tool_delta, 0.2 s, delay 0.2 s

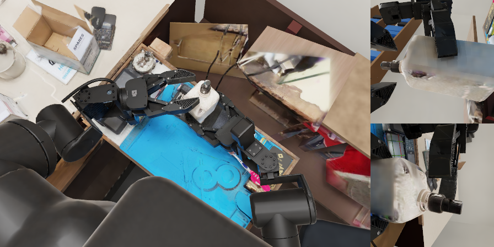R 35 751 198, -64 34 69, 74 0 68, 74. L 22 658 202, 99 -6 14, -13 15 98, 55. Camera 870, 0 98 18, 100 0 0

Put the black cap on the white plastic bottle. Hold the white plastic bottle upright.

R500500500500500500459 L489498491495526479502
